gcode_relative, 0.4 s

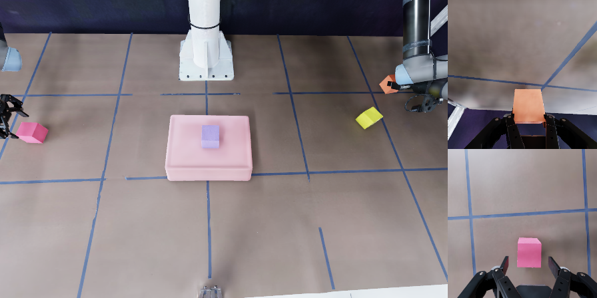R 410 -688 80, 0 -1 -100, -100 7 0, 88. L 216 857 75, -73 -12 -67, 16 -99 0, 54. Camera 857 1 807, -41 7 -91, 6 100 5

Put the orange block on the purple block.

T1 G91 G1 X0.7 Y0.2 Z-0.3 A0.0 B0.0 C0.0 S87.5
T2 G91 G1 X8.7 Y-5.7 Z5.0 A0.0 B0.0 C-0.2 S13.4
